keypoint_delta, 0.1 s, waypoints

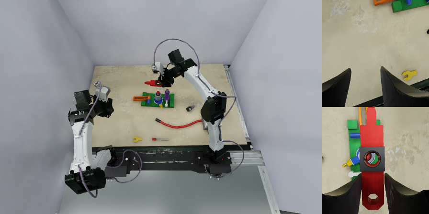R 6 760 587, -68 72 14, 10 -10 99, 34. L -299 750 399, 25 69 68, 94 -1 -33, 47. Camera 966, -1 88 48, 100 1 0

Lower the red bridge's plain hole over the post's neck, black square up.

R499519500496492497491499472 L498498498496501503504501499
